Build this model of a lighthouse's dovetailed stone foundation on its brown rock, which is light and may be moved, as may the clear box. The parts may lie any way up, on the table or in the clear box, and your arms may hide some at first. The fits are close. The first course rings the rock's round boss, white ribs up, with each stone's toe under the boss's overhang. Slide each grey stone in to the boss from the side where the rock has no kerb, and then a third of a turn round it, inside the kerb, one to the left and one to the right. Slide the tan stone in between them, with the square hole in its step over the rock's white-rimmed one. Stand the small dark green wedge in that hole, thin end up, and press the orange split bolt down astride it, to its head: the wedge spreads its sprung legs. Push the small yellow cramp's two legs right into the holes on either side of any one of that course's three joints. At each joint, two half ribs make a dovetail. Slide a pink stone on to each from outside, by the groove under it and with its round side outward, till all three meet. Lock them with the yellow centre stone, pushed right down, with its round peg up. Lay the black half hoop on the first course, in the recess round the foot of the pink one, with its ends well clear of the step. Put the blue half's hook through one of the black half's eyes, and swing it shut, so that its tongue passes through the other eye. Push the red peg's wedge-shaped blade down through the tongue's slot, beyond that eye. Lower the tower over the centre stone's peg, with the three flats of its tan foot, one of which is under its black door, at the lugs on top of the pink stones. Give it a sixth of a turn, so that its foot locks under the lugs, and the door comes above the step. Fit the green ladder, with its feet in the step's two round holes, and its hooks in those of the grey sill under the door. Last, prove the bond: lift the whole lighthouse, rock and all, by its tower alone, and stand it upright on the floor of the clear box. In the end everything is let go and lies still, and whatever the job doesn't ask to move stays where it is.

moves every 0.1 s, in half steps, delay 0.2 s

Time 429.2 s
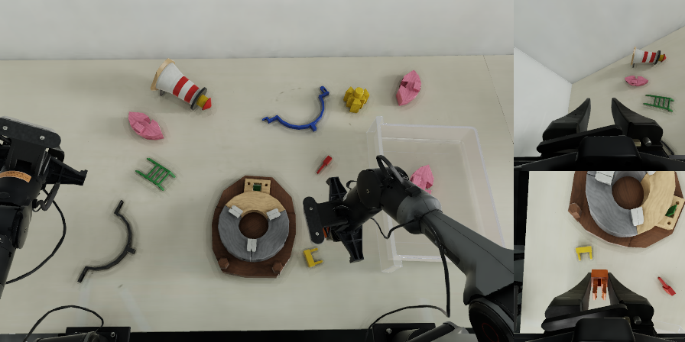C565 R534691305478597491482505598026 L413644335484550585584552485035

R434436470486522544490 L570508523513540524500
R432432471486520544490 L574508518513542524500
R433426474487518546490 L579510512513542524500
R434422478487518546490 L582510509513542524500
R437418481488518548490 L585512502515544523505
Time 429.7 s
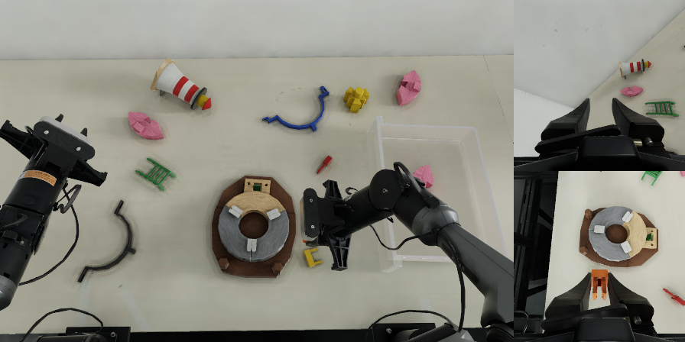C565 R523681301452587489497511599026 L426643339501538592568568471035

R439414482490518549490 L588514499514544520505
R442410485493516549490 L592516491514544520500
R445406487493516549490 L594516485514544520500
R450402491494514550490 L593518477514544517500
R454400492494514550490 L593518471514546515500
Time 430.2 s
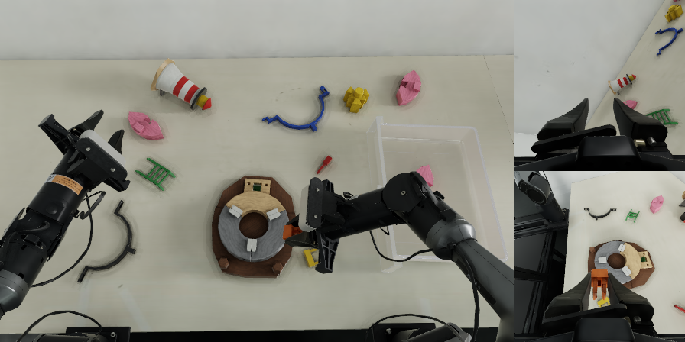C565 R513668299427568493509520598026 L442643339524529593547580463040

R460402495496512551490 L592520466512546513500
R466402497497512550490 L592520460514546512500
R475424495500506537490 L566520469509532508500
R481438494502504531490 L562520464508532506500
R484448494502504528490 L569520456508534506500
